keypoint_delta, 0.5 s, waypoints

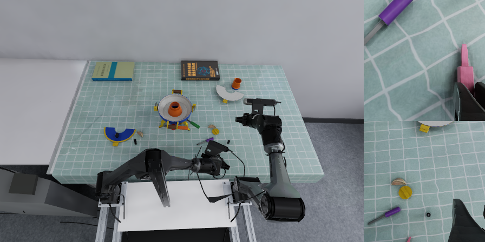R 309 724 457, 6 81 59, 100 -1 -8, 24. L 192 948 349, 23 87 44, 88 1 -47, 13. Camera 968, 1 85 52, 100 -2 0

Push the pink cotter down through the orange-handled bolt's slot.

R501499501497499503506498501 L498457494489500506512501494
